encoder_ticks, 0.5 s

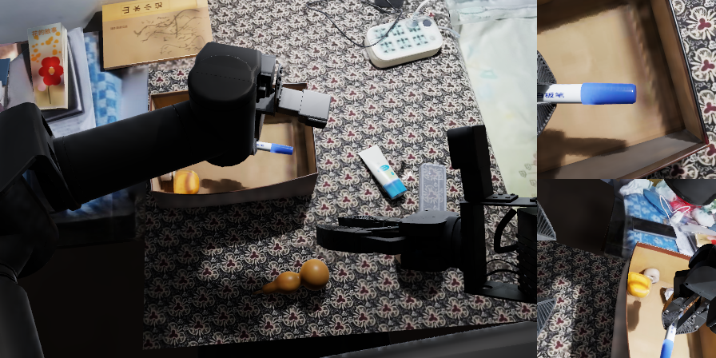R joints -35 -79 50 -153 -134 18 -36, 265 -28 273, 26 71 -66, 30 -71 -64, 48. L joints -75 27 -92 -96 -8 55 -76, 469 83 107, 0 -1 -100, -97 25 0, 15. Camera 156 72 842, 31 -2 -95, -7 -100 0
1651,1148,2620,308,525,2256,1638,48,1198,2356,999,952,1954,2669,1188,15

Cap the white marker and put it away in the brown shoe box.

1651,1148,2620,308,525,2256,1638,49,1255,2329,991,1031,1948,2624,1250,0
